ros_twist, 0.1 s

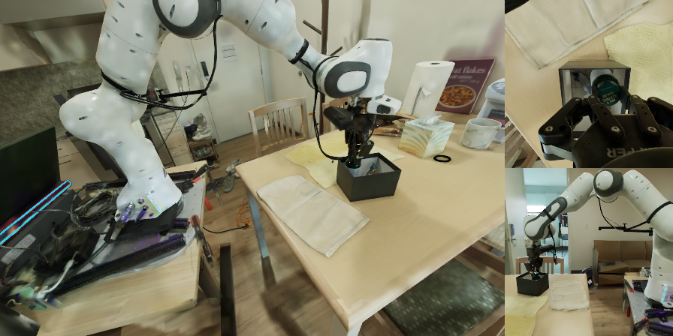R 698 -60 132, -2 2 -100, 12 99 1, 39. Camera 311 -582 519, 5 84 -54, 97 -16 -16

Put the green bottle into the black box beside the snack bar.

twist: {linear: {x: -0.001, y: 0.001, z: -0.036}, angular: {x: 0.00, y: 0.00, z: 0.00}}
gripper: {position: 0.000}
